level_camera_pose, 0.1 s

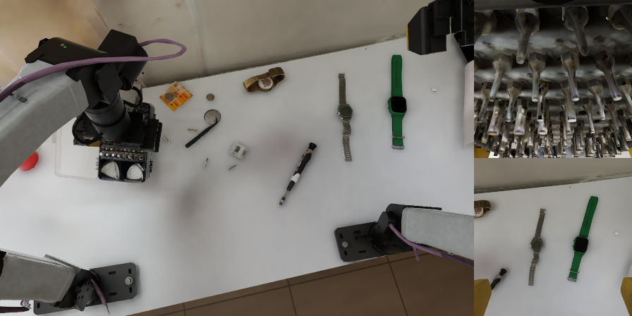R 315 387 318, -6 89 45, 99 0 14, 94. L -221 579 215, -12 99 -4, 99 12 -5, 92. Camera 689, 0 95 31, 100 0 0
R579597329494589545599500514094 L445645304488599496599512495092

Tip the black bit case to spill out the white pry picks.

L456640306479593529597524493060
